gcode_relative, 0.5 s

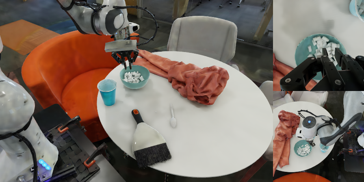R 538 98 161, 10 -10 -99, -65 75 -14, 21. Camera 28 -496 701, 51 54 -67, 72 -69 -1

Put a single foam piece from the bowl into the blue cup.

G91 G1 X33.5 Y-0.9 Z-20.7 A-2.2 B-1.6 C-3.3 S21.6
